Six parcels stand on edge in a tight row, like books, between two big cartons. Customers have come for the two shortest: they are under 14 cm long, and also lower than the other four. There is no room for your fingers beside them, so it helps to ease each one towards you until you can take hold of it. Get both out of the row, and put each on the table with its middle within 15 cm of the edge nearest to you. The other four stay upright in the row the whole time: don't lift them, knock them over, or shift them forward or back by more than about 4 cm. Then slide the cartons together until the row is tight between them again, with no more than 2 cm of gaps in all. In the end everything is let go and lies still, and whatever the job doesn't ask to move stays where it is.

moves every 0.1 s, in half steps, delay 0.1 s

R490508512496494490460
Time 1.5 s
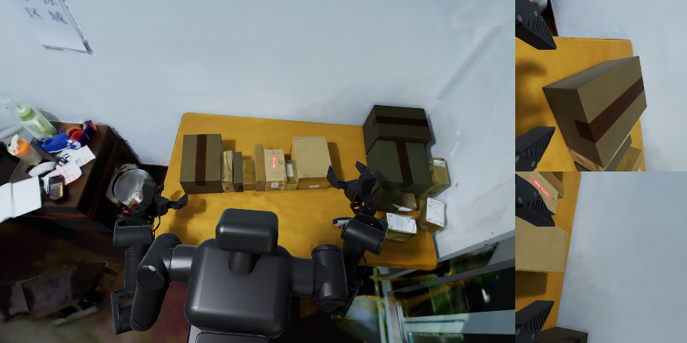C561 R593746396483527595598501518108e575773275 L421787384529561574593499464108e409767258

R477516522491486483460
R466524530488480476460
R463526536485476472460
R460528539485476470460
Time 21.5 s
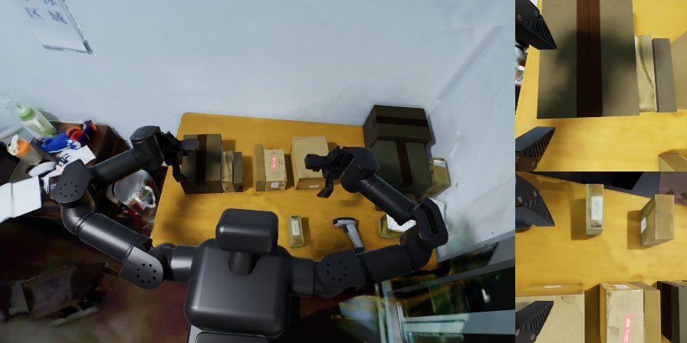C561 R569769378480598499496501600108e625702304 L430776403514598512502512401108e375693329

L454510517504498497500
L443512525508500497500e482530477
L427518526508498497500e481534473
L454516515
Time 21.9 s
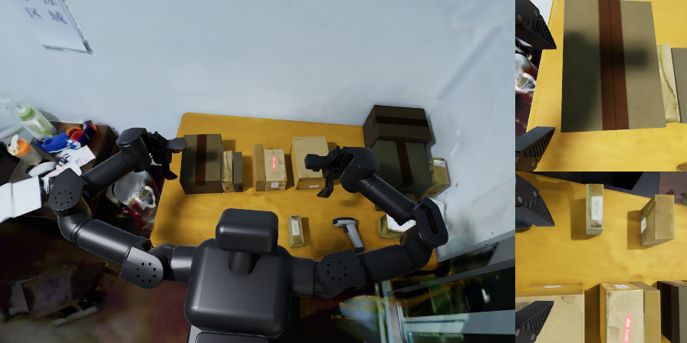C561 R569769378480598499496501600108e625702304 L419779408516597517502517401108e372698324

L454514517504498497500
L443514523506500497500
L427520526508498497500
L452516516
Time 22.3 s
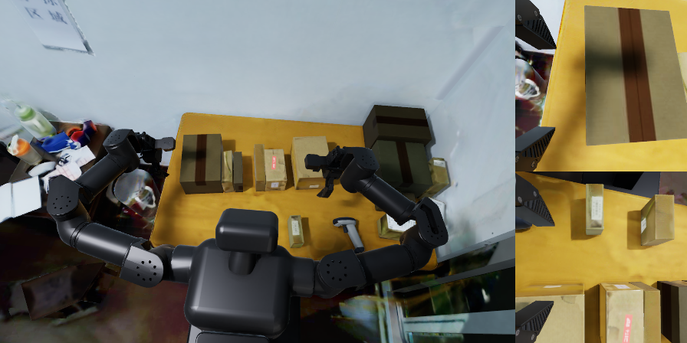C561 R569769378480598499496501600108e625702304 L407781413519596522502522402108e370701321

L464532514506498497500
L467546521510500496500
L483564511508498497500
L513570504506500497500
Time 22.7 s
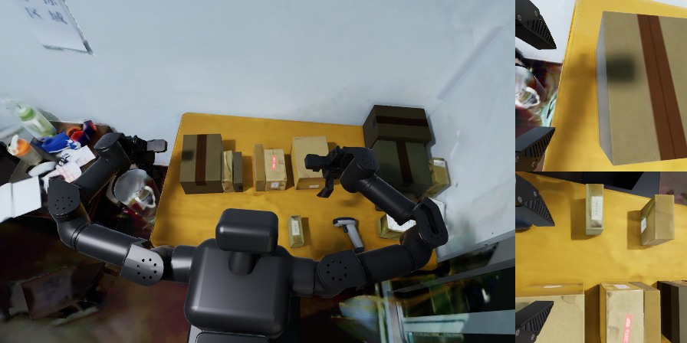C561 R569769378480598499496501600108e625702304 L401788417521594527503527404108e370703321

L528566498505502495500
L524556496e503522506
L519546495502500500500
L520534499
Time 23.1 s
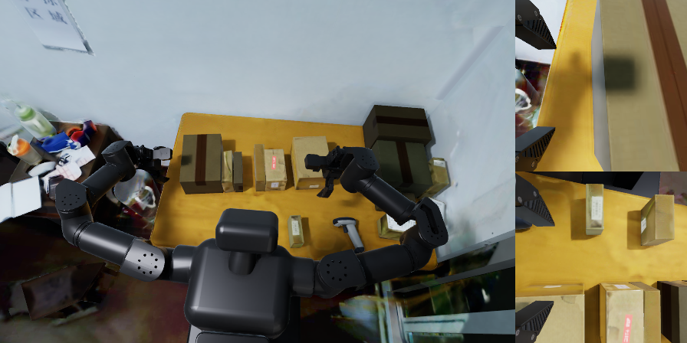C561 R569769378480598499496501600108e625702304 L406799417523592531504531405108e371706323

L518526497502500498500
L514522498
L510520496502500500500
L508516497
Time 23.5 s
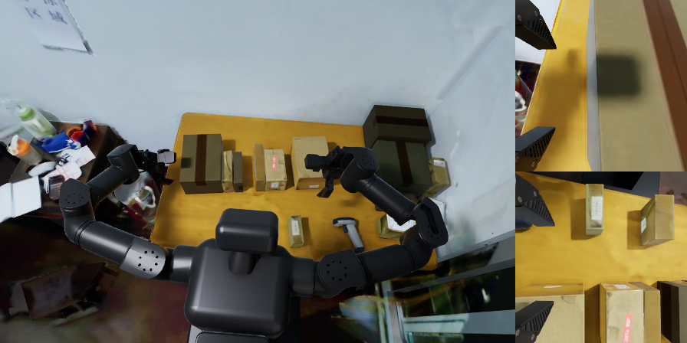C561 R569769378480598499496501600108e625702304 L409804418524591533504533406108e372708324

L505516495
L506516497
L508514499502502498500
L506514499
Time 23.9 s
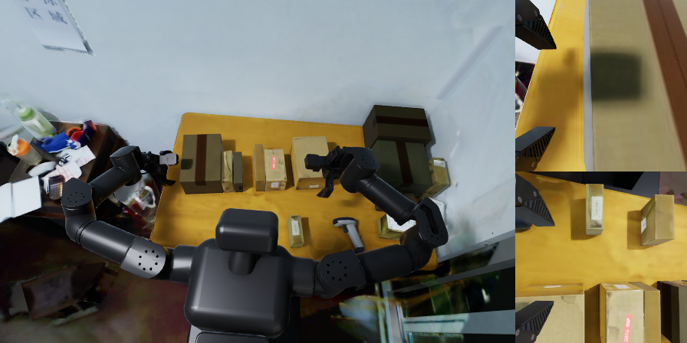C561 R569769378480598499496501600108e625702304 L411806418525591534504535406108e372708325

L499510496
L499506496
hold
hold
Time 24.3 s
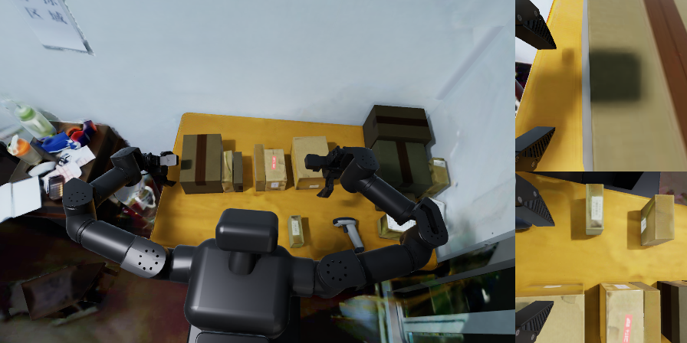C561 R569769378480598499496501600108e625702304 L411807418525591534504535406108e373709325

L527502502
L553502504
L563500502
L549498500
L553500502
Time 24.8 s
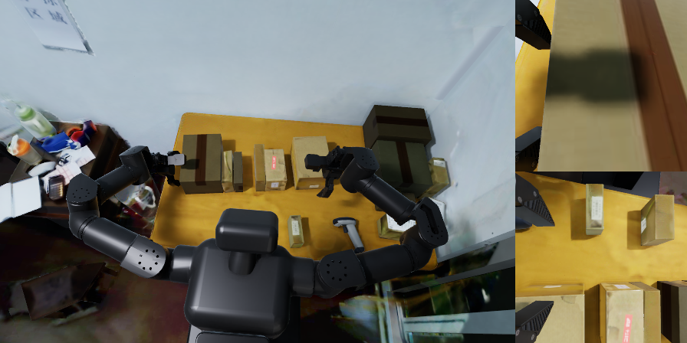C561 R569769378480598499496501600108e625702304 L420808418525591534504534406108e374708329

L565500502
L577498502
L575498500
L575500500e523514527
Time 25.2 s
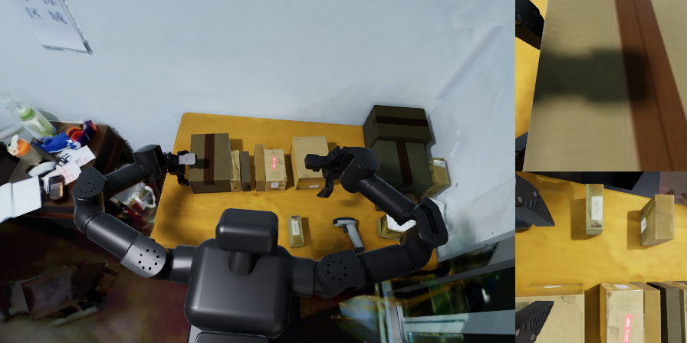C561 R569769378480598499496501600108e625702304 L433808419524591534505534406108e378708334

L575500500e524516526
L565500500
L555496499
L542498499
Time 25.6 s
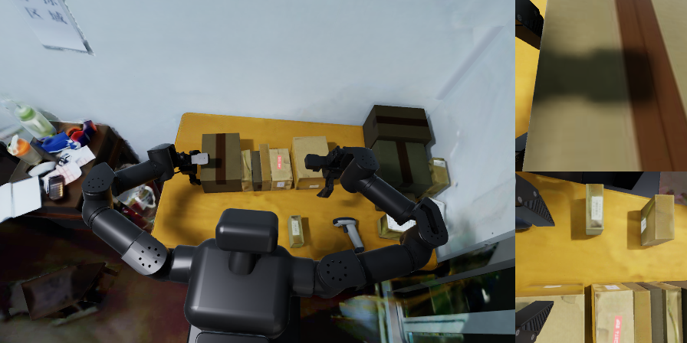C561 R569769378480598499496501600108e625702304 L444808420524591534504534406108e382710338

L540498500
L508484497
L473472496
L460444502
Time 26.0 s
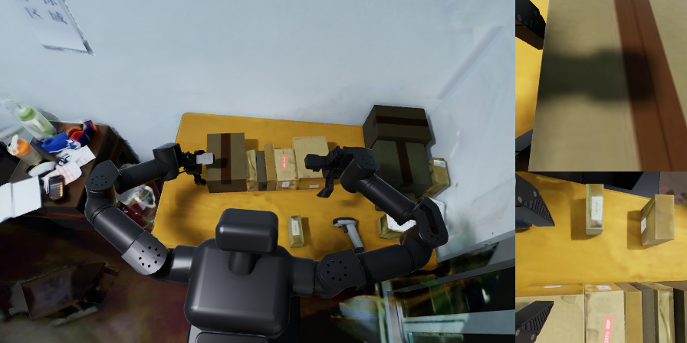C561 R569769378480598499496501600108e625702304 L447806419525591534504534406108e383709339

L466426501
L474408504e473486468
L474400504e475488468
L479398505
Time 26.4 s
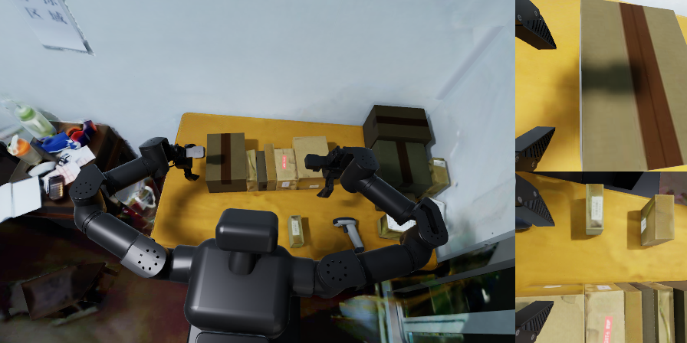C561 R569769378480598499496501600108e625702304 L439789418525591533504533406108e377705332

L478398503
L487436506
L497476507
hold
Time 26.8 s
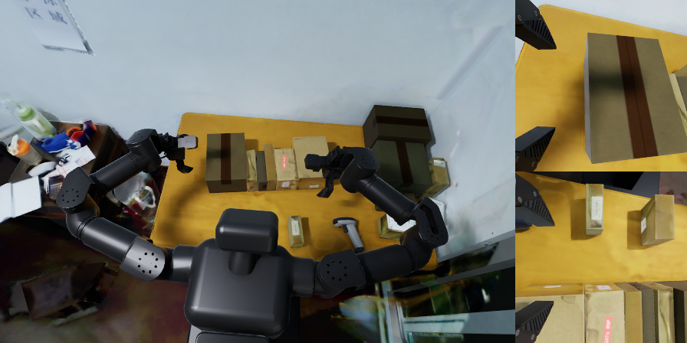C561 R569769378480598499496501600108e625702304 L436777419525591534504534406108e374703329

hold
hold
hold
hold
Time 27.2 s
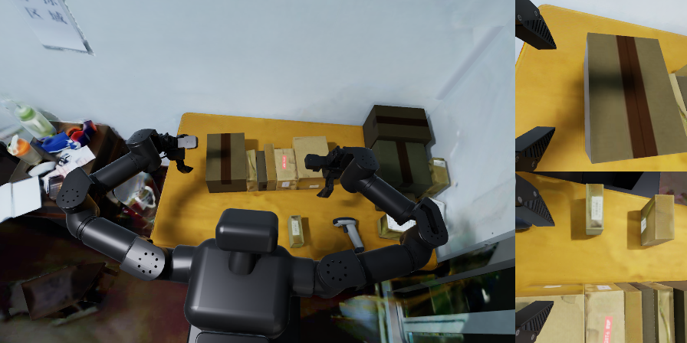C561 R569769378480598499496501600108e625702304 L436777419525591534504534406108e374703329

hold
hold
hold
hold
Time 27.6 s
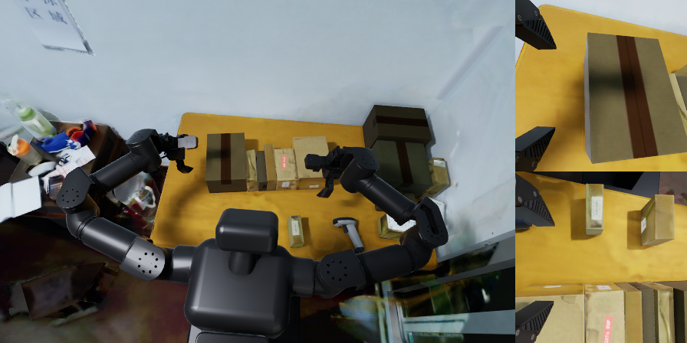C561 R569769378480598499496501600108e625702304 L436777419525591534504534406108e374703329

hold
hold
hold
hold
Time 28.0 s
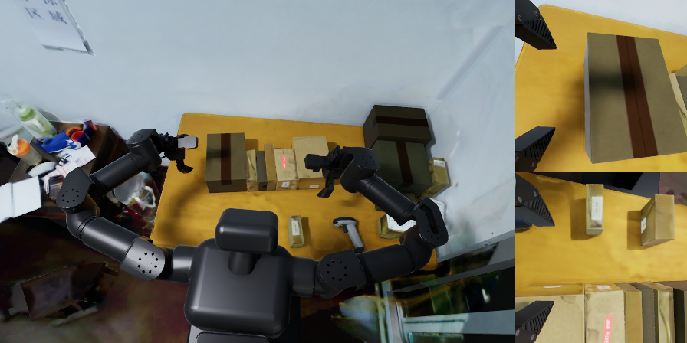C561 R569769378480598499496501600108e625702304 L436777419525591534504534406108e374703329

done
